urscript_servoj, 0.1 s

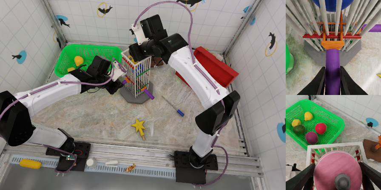R joints 40 103 112 -51 -2 0, 379 12 325, 58 49 -65, 65 -76 0, 59. L joints -32 80 56 -26 9 11, 306 87 158, 46 -47 -76, -71 -70 0, 18. Camera -156 -47 829, 52 2 -85, 8 -100 2
servoj([0.6913, 1.7969, 1.9623, -0.8823, -0.0293, -0.0037]) # right
rq_move(97) # right
servoj([-0.5612, 1.3955, 0.9775, -0.4622, 0.1604, 0.1954]) # left
rq_move(208) # left

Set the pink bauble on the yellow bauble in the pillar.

servoj([0.6913, 1.7969, 1.9615, -0.8823, -0.0280, -0.0037]) # right
rq_move(99) # right
rq_move(254) # left
